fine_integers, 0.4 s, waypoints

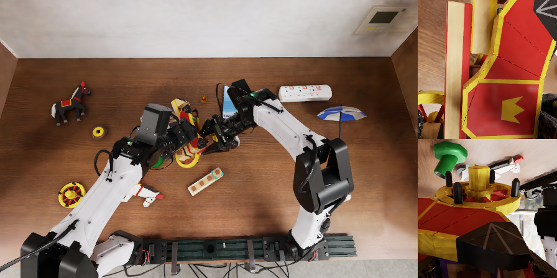R 293 34 160, -31 81 -50, -94 -35 1, 47. L 317 84 165, 46 -43 -77, 35 -72 60, 82. Camera 14 29 860, 39 -2 -92, -2 -100 1
29313,3376,16038,-19072,13286,11053,4712,31741,8437,16493,24326,6589,4765,8199

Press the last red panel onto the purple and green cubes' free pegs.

29584,2257,14155,-19652,14474,10285,126,32371,13350,18025,23990,8529,4924,8174
